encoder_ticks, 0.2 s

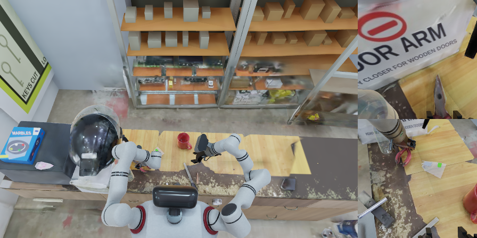R joints 50 80 -88 -94 -97 -99 156, 359 -102 199, 13 49 -86, 97 -26 0, 44. L joints 85 82 7 88 97 65 31, 374 249 45, 25 44 -86, 86 -50 0, 35. Camera -138 -9 1342, 55 0 -83, 2 -100 1
2621,2963,1042,975,950,916,3820,44,3013,2984,2122,3045,3154,2784,2401,35

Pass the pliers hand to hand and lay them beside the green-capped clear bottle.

2621,2963,1042,975,950,916,3820,45,3026,3002,2128,3028,3164,2775,2397,0
